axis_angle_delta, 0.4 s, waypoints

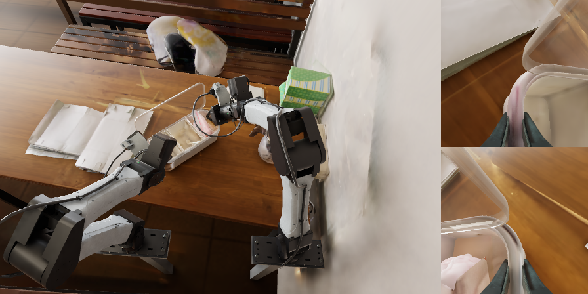R 440 35 67, 34 65 -69, 64 -69 -34, 11. L 267 214 67, 67 30 -68, 64 -69 33, 11. Camera -148 -18 823, 52 1 -86, 6 -100 3

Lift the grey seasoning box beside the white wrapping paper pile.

right position: 0.8 0.0 5.6; rotation: 0.61 -0.70 0.37 0.2; gripper: 0.0
left position: 1.6 0.4 5.5; rotation: 0.34 0.06 -0.94 0.8; gripper: 0.0
